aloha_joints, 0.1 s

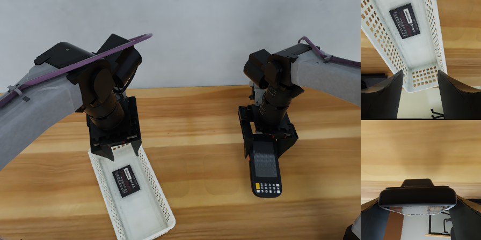R joints 24 111 82 -70 -10 28, 246 -172 76, -21 9 -97, -9 -99 -7, 75. L joints -33 89 81 -72 2 -40, 221 154 169, 12 -11 -99, 12 -99 13, 48. Camera -64 74 723, 54 -7 -84, -7 -100 3
[-0.573, 1.560, 1.414, -1.261, 0.030, -0.699, 0.55, 0.420, 1.930, 1.428, -1.221, -0.169, 0.484, 0.86]

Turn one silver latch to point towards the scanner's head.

[-0.603, 1.493, 1.417, -1.213, 0.079, -0.524, 0.49, 0.450, 1.761, 1.319, -1.121, -0.237, 0.408, 0.39]
